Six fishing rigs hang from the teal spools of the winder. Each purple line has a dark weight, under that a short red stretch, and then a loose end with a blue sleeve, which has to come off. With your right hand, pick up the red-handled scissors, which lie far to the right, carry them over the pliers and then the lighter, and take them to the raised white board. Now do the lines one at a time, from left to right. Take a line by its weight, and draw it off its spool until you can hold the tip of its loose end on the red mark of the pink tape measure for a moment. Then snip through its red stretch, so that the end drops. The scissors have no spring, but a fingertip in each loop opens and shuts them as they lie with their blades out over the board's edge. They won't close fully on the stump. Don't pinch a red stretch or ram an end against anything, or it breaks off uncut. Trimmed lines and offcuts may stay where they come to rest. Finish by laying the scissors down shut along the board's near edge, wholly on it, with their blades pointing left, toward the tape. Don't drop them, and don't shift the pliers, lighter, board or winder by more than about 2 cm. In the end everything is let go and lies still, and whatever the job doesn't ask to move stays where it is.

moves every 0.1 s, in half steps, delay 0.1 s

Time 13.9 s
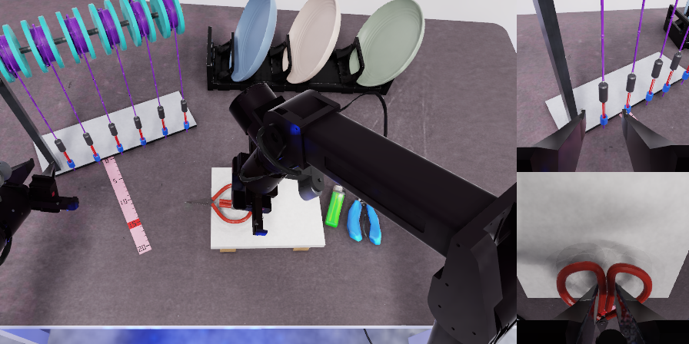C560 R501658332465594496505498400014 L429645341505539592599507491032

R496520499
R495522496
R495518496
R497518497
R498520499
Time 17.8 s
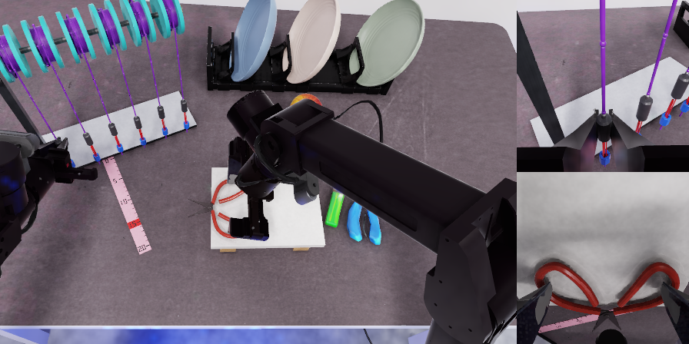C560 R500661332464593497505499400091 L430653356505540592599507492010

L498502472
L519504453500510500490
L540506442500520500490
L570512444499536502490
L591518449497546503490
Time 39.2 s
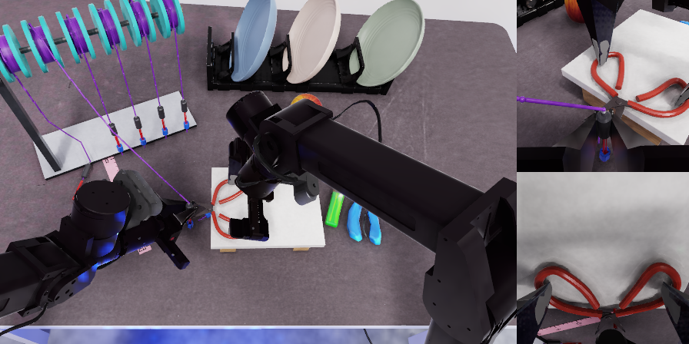C560 R500661332465594497505498400091 L490660330566546559564506424010

L515464516511498491490
L513462516512500489490
L513464516512500489490
L514464515512500489490
L512464513509500489490
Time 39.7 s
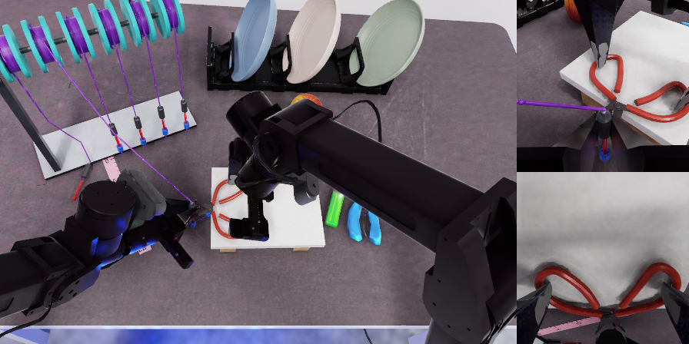C560 R500661332465594497505498400091 L491658331567544560565507424010

L509470511507500492490
L505482507505500494490
L502492504
L500496503
hold
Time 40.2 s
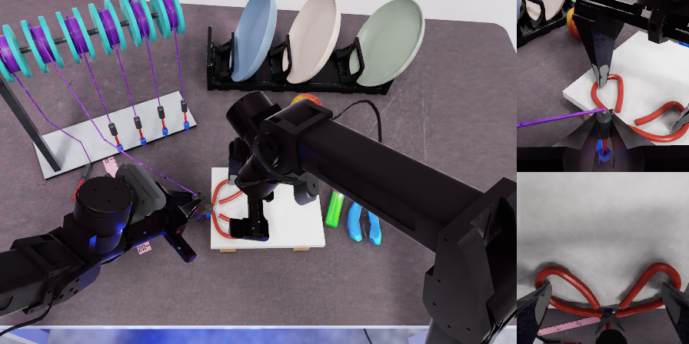C560 R500661332465594497505498400091 L492655333568540562565507424010

hold
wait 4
R500500500500500500460
R500500500500500500460
R500500500500500500460
R500500500500500500460
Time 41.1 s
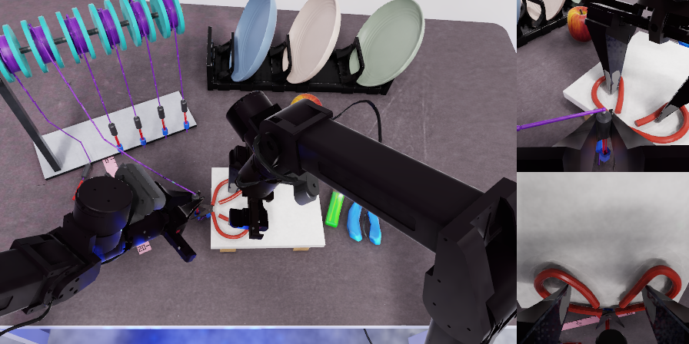C560 R500661332464593496505498400040 L492655333568540562565507424010

R502500501500500500460
R502502501500500500469
R500500500500500500470
R500500500500500500470
hold
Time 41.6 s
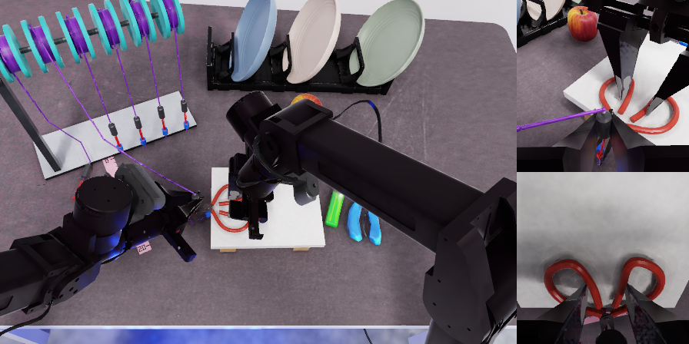C560 R500661332464593496505498400031 L492655333568540562565507424010

hold
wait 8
R500500500500500500540
R500500500500500500540
R500500500500500500540
R500500500500500500535
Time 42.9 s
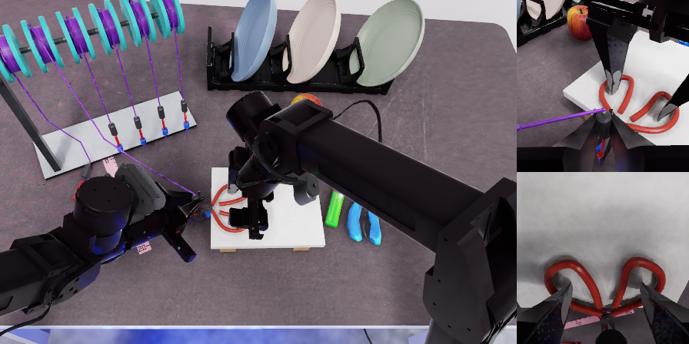C560 R500661332464593497505498400077 L492655333568540562565507424010

R500500500500500500521
R501502498500500500510
hold
hold
hold
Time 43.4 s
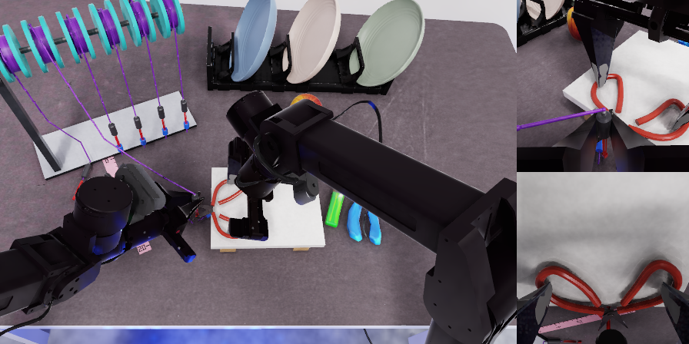C560 R500661332464593497505499400091 L492655333568540561565507424010

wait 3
L489500498
L477500496
L450502499499496502490
L431504501497492503490
L409516514489474506490
L400524524484458510490
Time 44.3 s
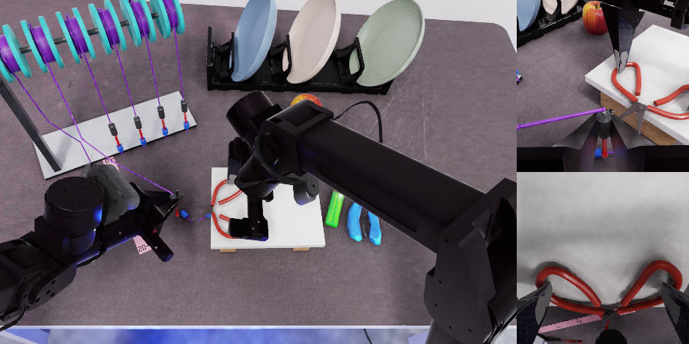C560 R500661332464593497505499400091 L479655333563542565570505429010

L392530533480448511490
L388530535478444513490
L388528535478444510490
L388524535481444510490
L395524536481448510490
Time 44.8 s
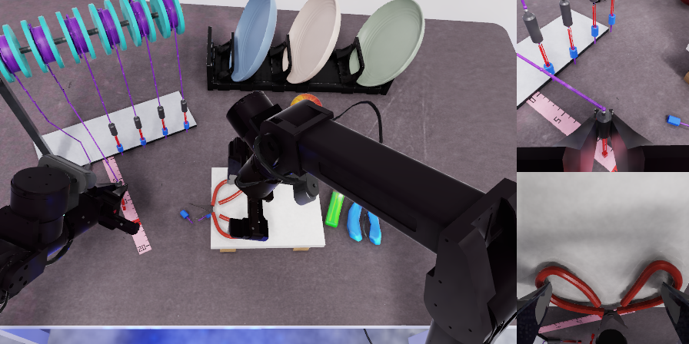C560 R500661332464593497505499400091 L450663342524559577594504467010

L402524537481452510490
L434524546483466507490
L464526554485480505490
L486520544490490502490
L494512532493494502490
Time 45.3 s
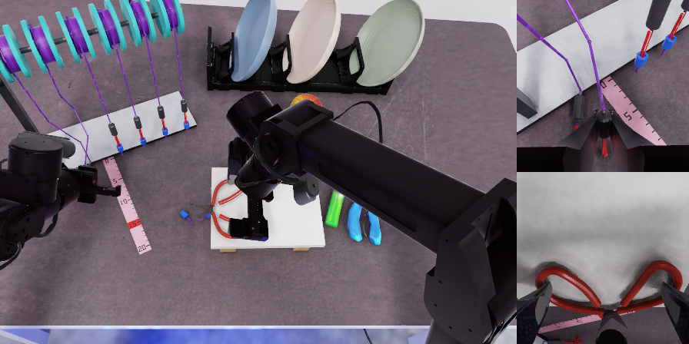C560 R500661332464593497505499400091 L439669352507568573599505485010

L496504517
L493500508
L493500502
R497498503 L495500503
R497498503 L496500502
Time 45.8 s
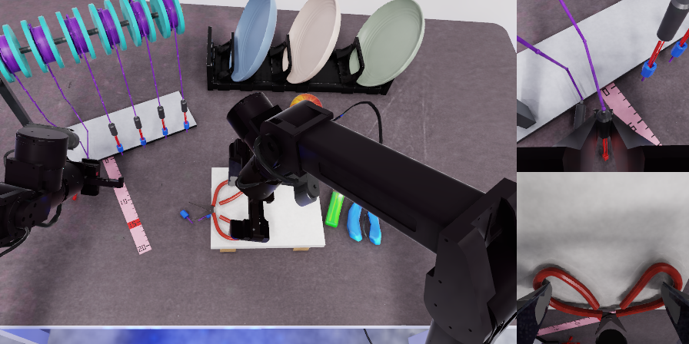C560 R500661331464593496505498400091 L439670354507569572599505485010

R497498503 L496500502
R497498503 L496498502
R497498503
R497498503
hold
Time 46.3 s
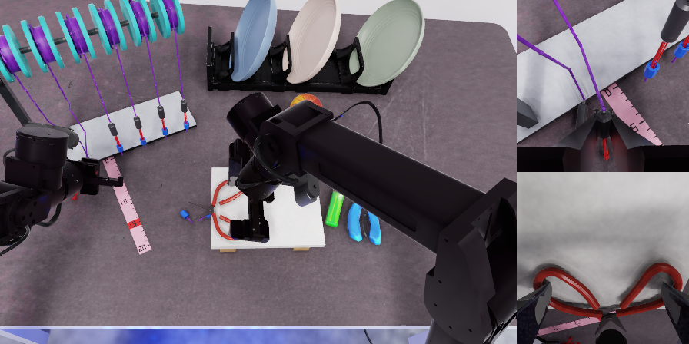C560 R500661331464593496505498400091 L438670354506570572599506486010

hold
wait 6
L500500500500500500522
L500500500500500500522
L500500500500500500516
hold
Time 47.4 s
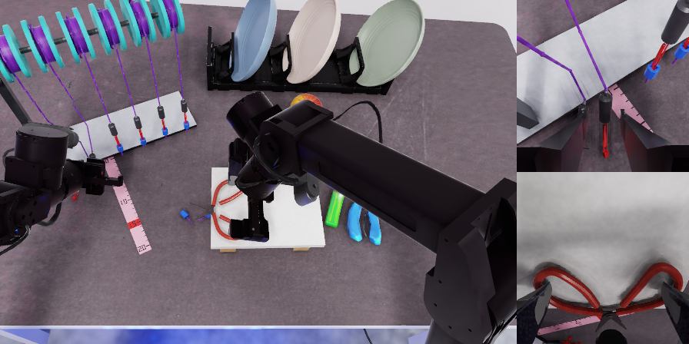C560 R500661332464593497505498400091 L438670354506569572599506487031

hold
hold
hold
hold
hold
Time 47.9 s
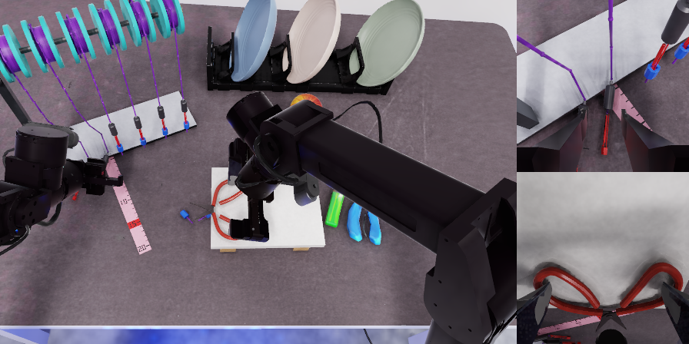C560 R500661332464593497505498400091 L438670354506569572599506487031

L499492489506500500500
L498484477511500499500
L507466474520502499500
L515452479528502498500
L535442512532504496500
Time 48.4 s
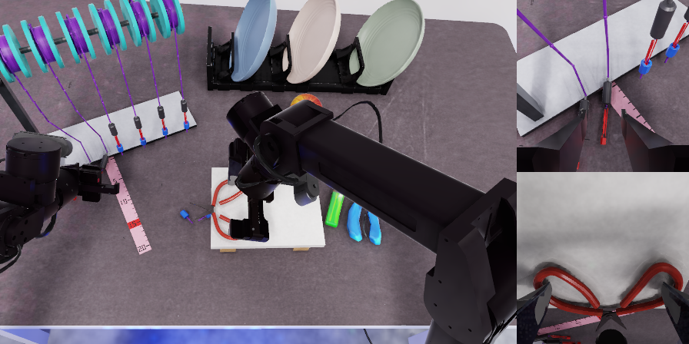C560 R500661332464593497505498400091 L440662350507559581599507486031

L548440539535504496500
L551444552532504496500
L545448555531504495500
L529476555520502496500
L516502551508500499500
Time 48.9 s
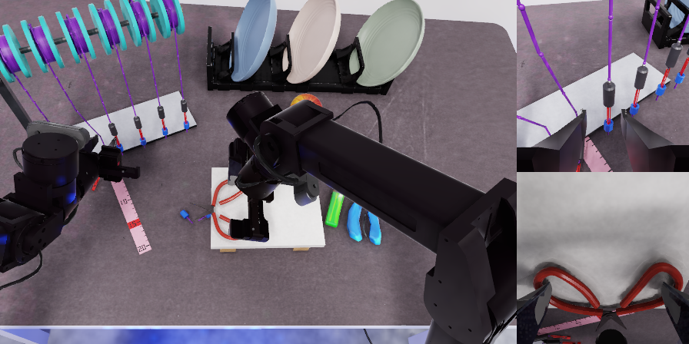C560 R500661332464593497505498400091 L450653363511541590599507485031

L507510538
L503506527
L502500513
L502500504
hold
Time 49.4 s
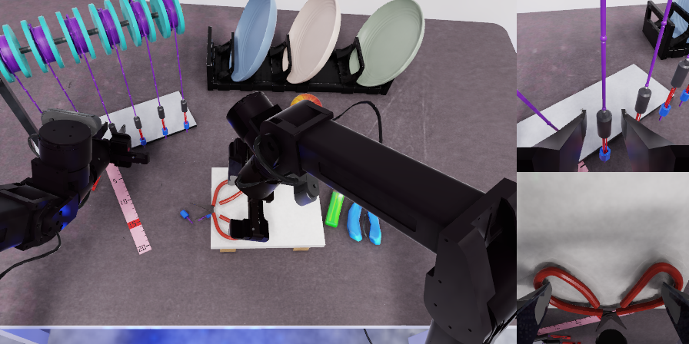C560 R500661332464593497505498400091 L450655367510541591599507486031

hold
hold
L502500501502502501469
L502500501502502501469
L500500500500502500483
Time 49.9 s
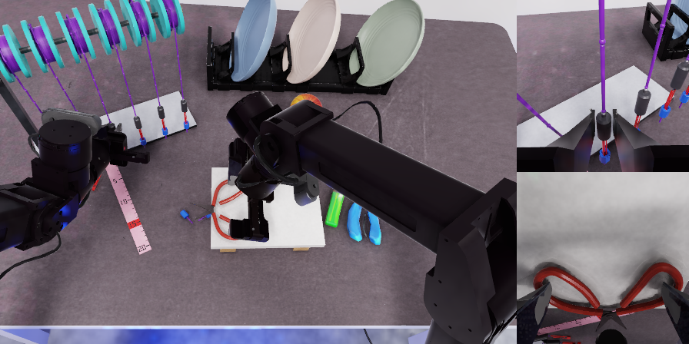C560 R500661332464593497505498400091 L450655367510540591599508486010

L501500498500500500490
L501502498500500500490
L501500498500500500490
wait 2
L499502483
L496500468
L507504437500514500490
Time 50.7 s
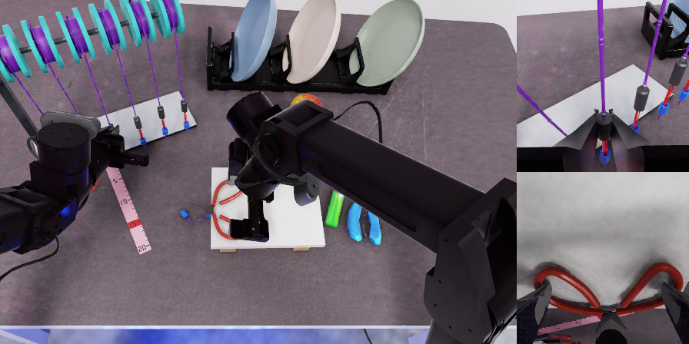C560 R500661332464593497505498400091 L450654362512540591598508484010

L519510414500524500490
L538516401498542499490
L548520399497550500490
L551522404499552502490
L549524410499550502490
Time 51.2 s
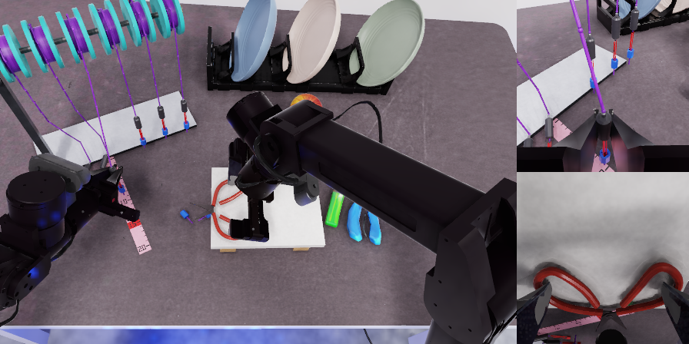C560 R500661332464593497505498400091 L458657342537539584590507457010

L533528441499532502490
L516530472500516500490
L506524490500506500490
L504514495
L503506500
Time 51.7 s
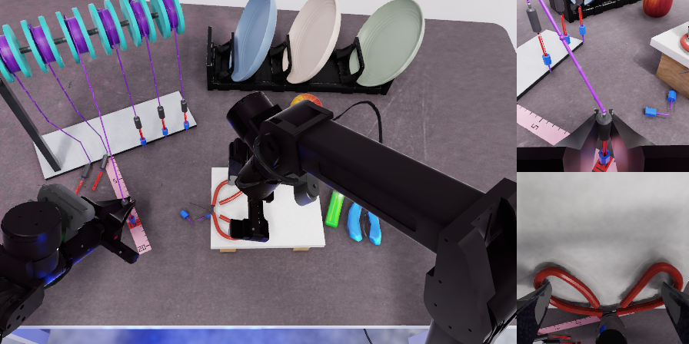C560 R500661332464593497505498400091 L462662334549539578583507445010

L501506498
L501508496
L501506496
L501506496
L498508496
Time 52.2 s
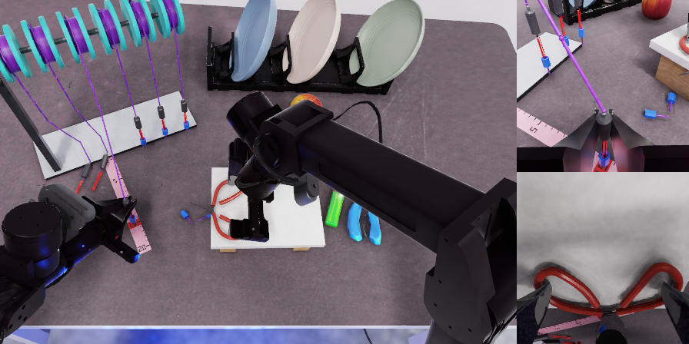C560 R500661332464593497505498400091 L463662334549539578583507445010

L498506496
L500506497
L500506497
L498506499
L498506499
L498506499
L498506499
L498504499
L498504499
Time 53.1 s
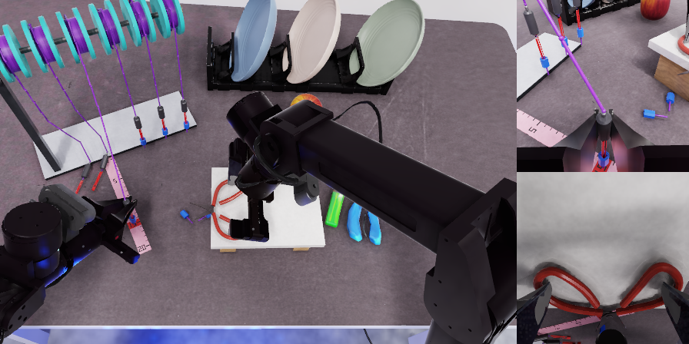C560 R500661332464593497505498400091 L463662334549539578583507444010

L498504499
L498504499
L498504499
L498504499
L498504499
hold
L500504497
L500494497
L500486497
L524472497500510500490
L551460499503518500490
L586454495505532497490
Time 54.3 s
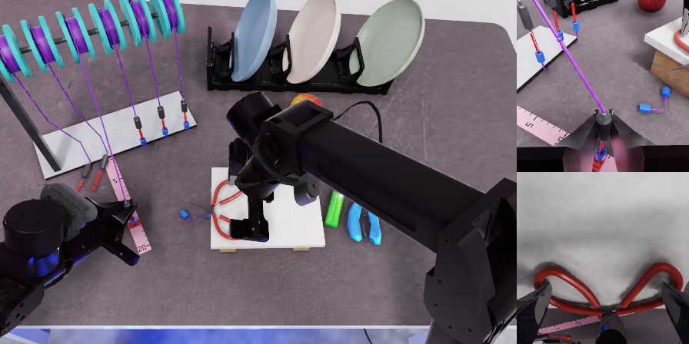C560 R500661332464593497505498400091 L466662332551545573580506440010

L609446496511540494490
L601452500512534492490
L584460504512524492490
L567464511509512492490
L562464514511506491490
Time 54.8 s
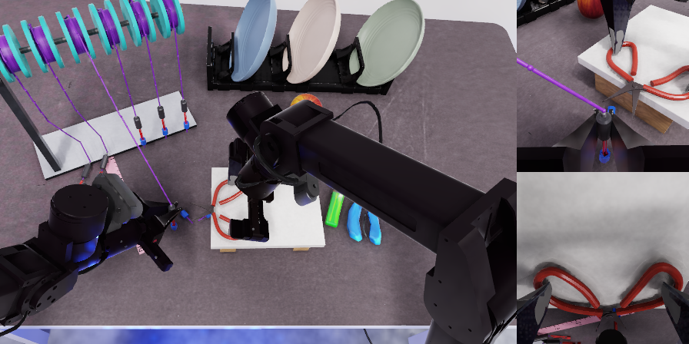C560 R500661332464593497505498400091 L485660329566546559565506424010

L544464517511500491490
L534464516512498489490
L524460515512500489490
L519460514512500489490
L515460513512500489490
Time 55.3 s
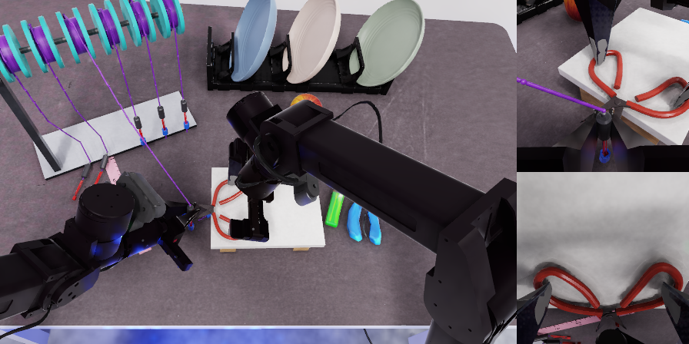C560 R500661332464593497505498400091 L490660330566546559565506424010

L512462513512500489490
L512462513512500489490
L512462513512500489490
L512468510508500491490
L508480507505500494490
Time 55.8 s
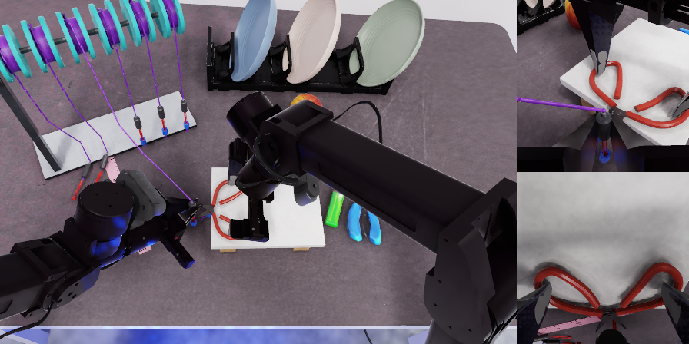C560 R500661332464593497505498400091 L491657331567542561565507424010

L503490503
L502496501
hold
hold
hold
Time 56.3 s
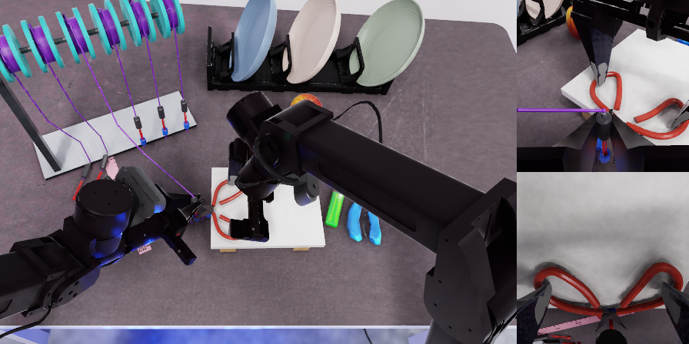C560 R500661332464593497505498400091 L492655332568540562565507424010

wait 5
R500500500500500500460
R500500500500500500460
R500500500500500500460
R500500500500500500460
R500500500500500500460
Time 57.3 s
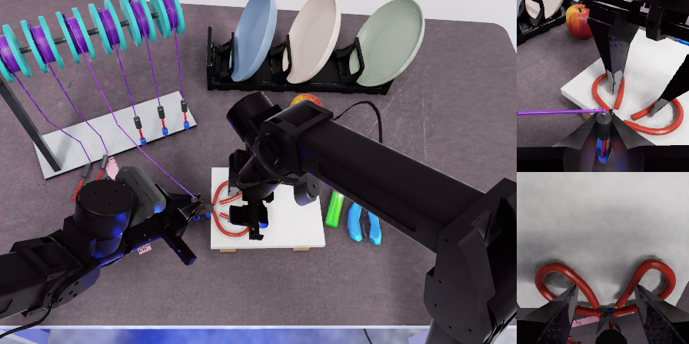C560 R500661332464593497505498400029 L492655332568540562565507424010

R502500501500500500469
R502500501500500500474
R500500500500498500474
R500500500500498500474
hold
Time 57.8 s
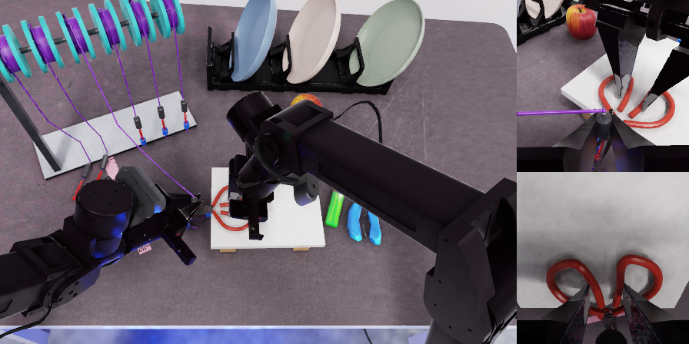C560 R500661332464593497505498400027 L492655332568540562565507424010

hold
hold
hold
hold
hold
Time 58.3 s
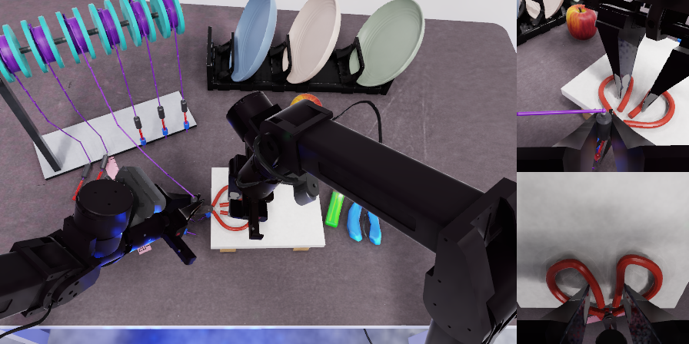C560 R500661332464593497505498400027 L492655332568540562565507424010

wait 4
R498500499500500500540
R498500499500500500540
R500500500500502500540
R500500500500502500540
R501500498500500500525
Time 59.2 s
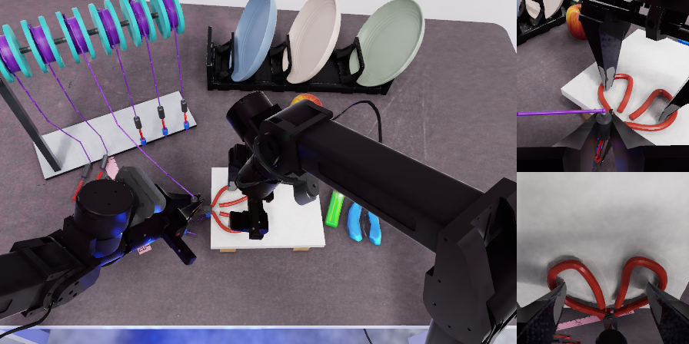C560 R499661332464593497505499400085 L492655332568540562565507424010

R501500498498500499512
hold
hold
hold
hold
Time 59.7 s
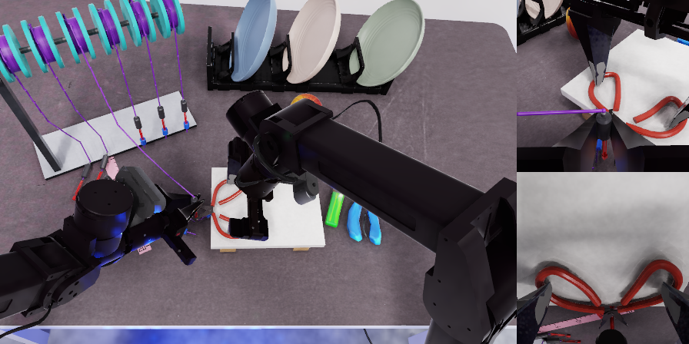C560 R499661332464593497505498400091 L492655332568540562565507424010

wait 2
L489500498
L477500496
L453504499499496502490
L435508502496492505490
L421516519489476506490
L416524536484462510490
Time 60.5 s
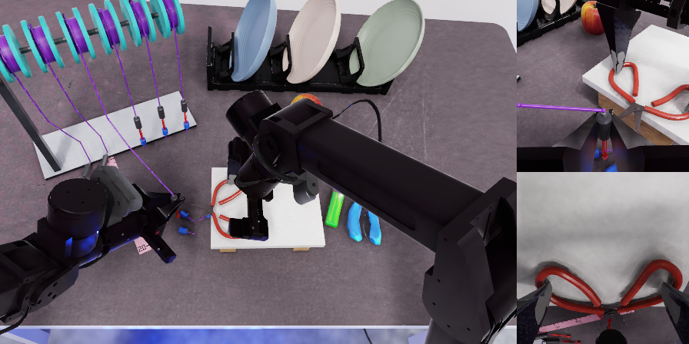C560 R499661332464593496505498400091 L480655333563542565570506429010

L410532546480452511490
L407528552480446511490
L409526553480446511490
L409526551480446511490
L414528550481448510490
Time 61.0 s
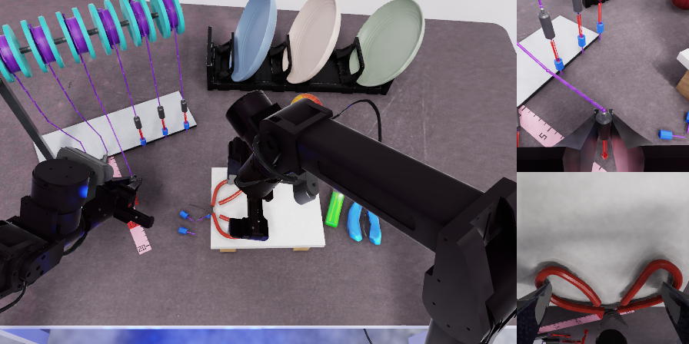C560 R499661332464593496505498400091 L457663346526559576593504465010

L420528550481452510490
L447528555483468507490
L472526557485480505490
L490520542489492504490
L494514529495496503490
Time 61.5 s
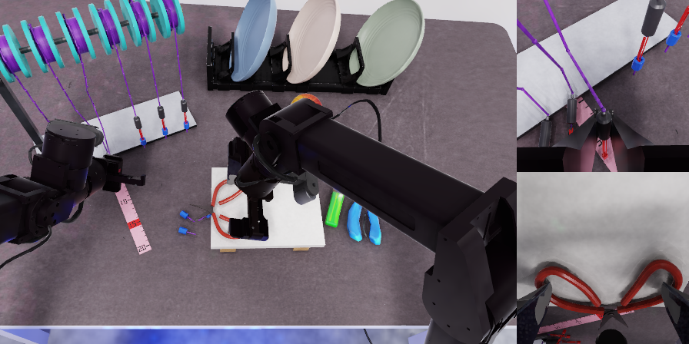C560 R500661332464593496505498400091 L448669358510568573598505482010

L495508515
L498504506
L496502502
L496502502
L496502502
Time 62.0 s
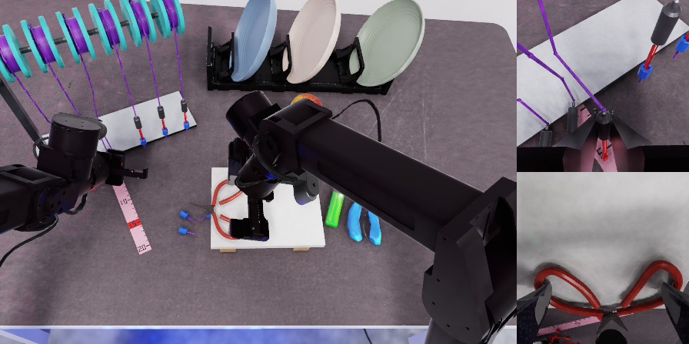C560 R500661332465594496505498400091 L448670359509569572598506482010

L496502502
hold
hold
hold
hold
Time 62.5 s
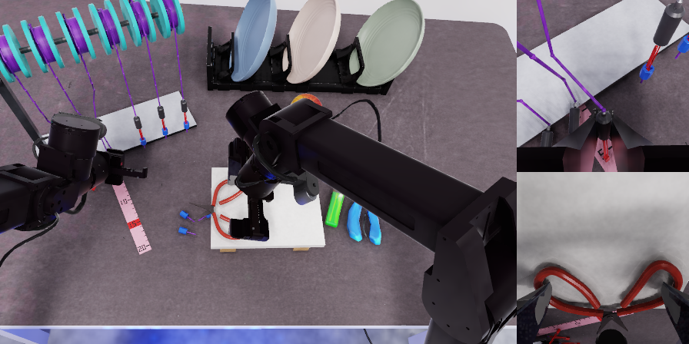C560 R500661332465594496505498400091 L448670360508569572598506483010

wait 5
L501500498498500499522
L501500498498500499522
L500500500500500500516
L502496501
L502496501
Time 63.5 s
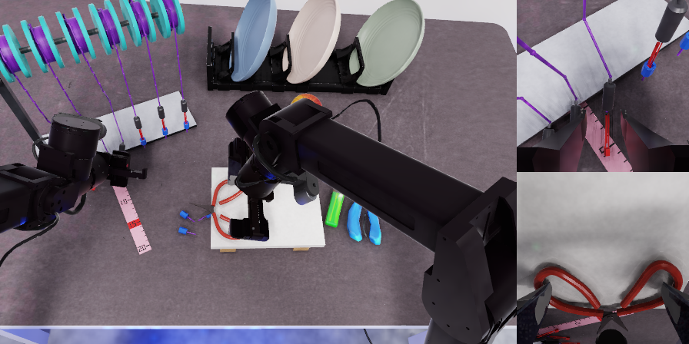C560 R500661332465594496505498400091 L447670359508570571598506483031

L502498501
L502498501
hold
hold
L499492489504500498500
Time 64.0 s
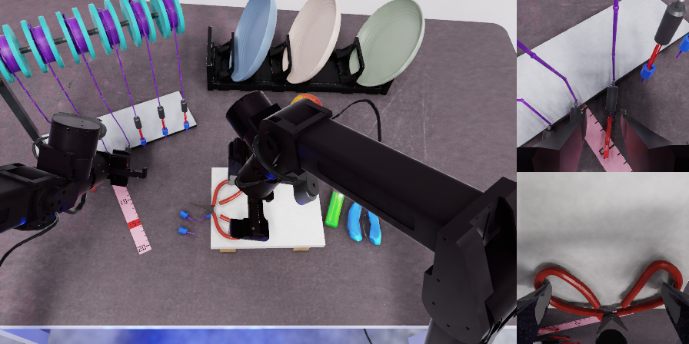C560 R500661332465594496505498400091 L448670359508569572598506483031

L497484479508500499500
L504466477518500497500
L511454478527500497500
L531446511534502495500
L546444542536502495500
